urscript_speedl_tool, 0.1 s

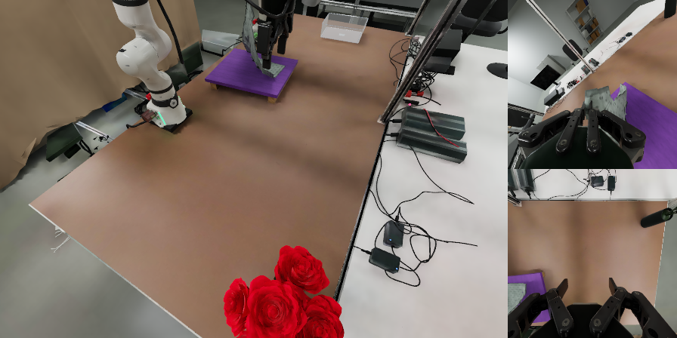R 47 290 567, -2 100 -2, -49 -2 -87, 90. L -47 323 1301, 77 51 -39, -64 57 -51, 12. Camera 779, -2 81 58, 100 2 0

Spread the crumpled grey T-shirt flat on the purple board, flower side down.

speedl(in_tool([0.000, 0.000, 0.000, 0.00, 0.00, 0.00]), a=5) # right
rq_move(0) # right
speedl(in_tool([-0.046, 0.262, 0.013, 0.26, 0.05, 0.10]), a=5) # left
rq_move(254) # left
